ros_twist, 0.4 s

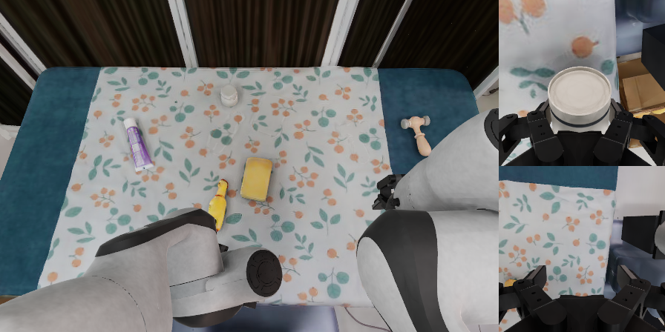R 330 -242 305, -2 0 -100, -100 -2 2, 85. L 292 102 45, 8 42 -90, -97 26 3, 63. Camera 211 -16 867, 41 0 -91, -3 -100 -1

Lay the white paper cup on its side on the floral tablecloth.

right_twist: {linear: {x: 0.000, y: 0.000, z: 0.000}, angular: {x: 0.00, y: 0.00, z: 0.00}}
right_gripper: {position: 0.085}
left_twist: {linear: {x: -0.001, y: 0.002, z: -0.015}, angular: {x: 0.23, y: -0.07, z: -0.01}}
left_gripper: {position: 0.063}
